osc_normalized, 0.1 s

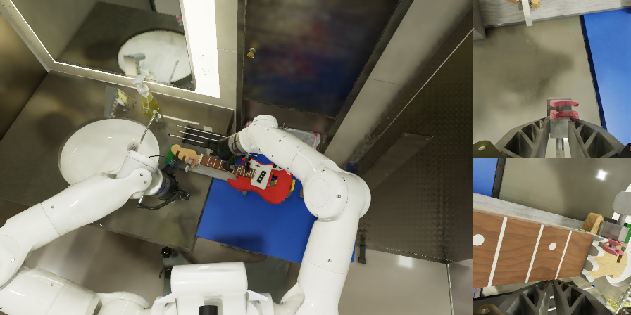R 537 27 99, 17 60 -78, -5 80 60, 0. L 380 138 133, 18 -17 -97, -45 -89 7, 14. Camera 40 -39 1083, 44 -2 -90, -2 -100 1

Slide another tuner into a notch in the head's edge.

[0.000, 0.000, 0.000, 0.000, 0.000, 0.000, 1.00, 0.067, 0.030, -0.014, 0.033, -0.054, 0.017, 1.00]
